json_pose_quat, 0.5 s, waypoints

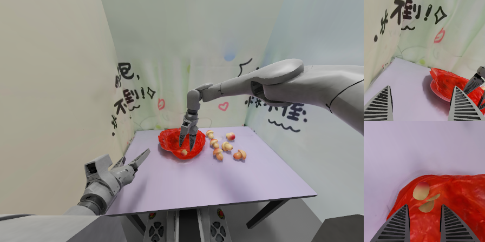R 365 6 67, -14 14 -98, 43 90 6, 64. L 214 248 178, 94 -3 -35, 9 -94 32, 119. Base. Camera -116 28 583, 84 0 -54, 0 -100 -1
{"right": {"position": [0.365, 0.006, 0.067], "rotation": [0.085, -0.214, -0.972, -0.051], "gripper": 0.064}, "left": {"position": [0.214, 0.248, 0.178], "rotation": [0.109, 0.812, 0.132, 0.558], "gripper": 0.119}, "base": [0.000, 0.000, 0.000]}

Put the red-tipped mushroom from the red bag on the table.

{"right": {"position": [0.359, 0.016, 0.033], "gripper": 0.055}}
